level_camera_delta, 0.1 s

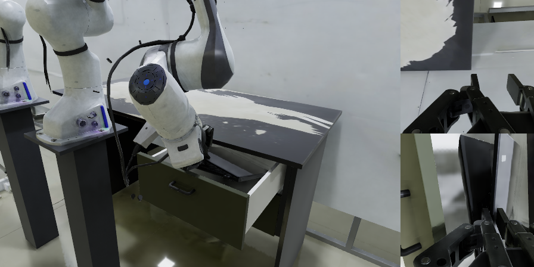R 19 343 647, 29 73 61, 52 -66 54, 13. L -613 -52 1437, 27 88 40, -82 -1 58, 40. Camera 665, 1 39 92, 100 -3 0

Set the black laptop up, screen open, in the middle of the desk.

R496493495500500498490 L500500500500500500501
